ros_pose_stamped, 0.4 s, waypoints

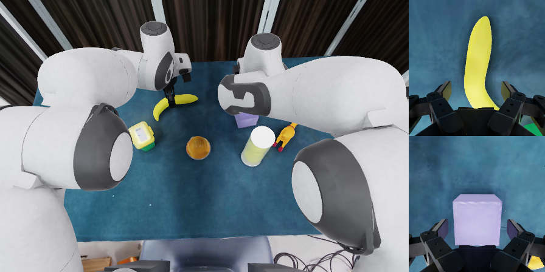R 590 -131 75, 0 0 -100, 23 -97 0, 85. L 655 152 47, -2 1 -100, -96 -27 2, 74. Camera 139 -3 871, 40 3 -92, 2 -100 -2
right_pose: {position: {x: 0.5903, y: -0.1311, z: 0.0753}, orientation: {x: 0.993, y: 0.116, z: -0.001, w: 0.002}}
right_gripper: {position: 0.0849}
left_pose: {position: {x: 0.6551, y: 0.1521, z: 0.0472}, orientation: {x: 0.795, y: -0.606, z: -0.010, w: 0.002}}
left_gripper: {position: 0.0737}

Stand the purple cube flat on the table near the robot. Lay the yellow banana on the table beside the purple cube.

right_pose: {position: {x: 0.5920, y: -0.1306, z: 0.0412}, orientation: {x: 0.993, y: 0.114, z: 0.000, w: 0.002}}
left_pose: {position: {x: 0.6592, y: 0.1525, z: 0.0185}, orientation: {x: 0.794, y: -0.608, z: 0.000, w: 0.001}}
left_gripper: {position: 0.0698}
